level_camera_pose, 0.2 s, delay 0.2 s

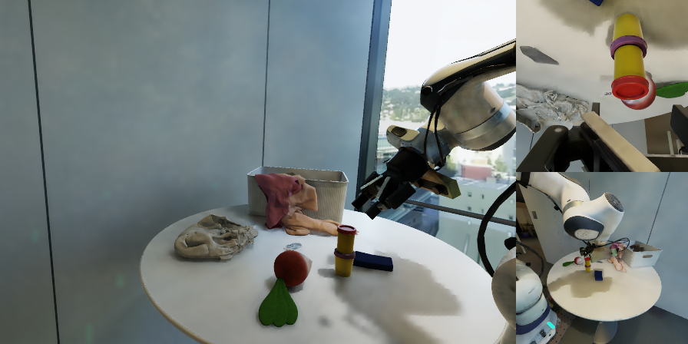R 250 173 615, -67 74 -6, 10 1 -99, 66. Camera 331, 1 15 99, 100 -4 0
R563543404433574494510501401066

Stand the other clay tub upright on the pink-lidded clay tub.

R566537404435576494510500400066
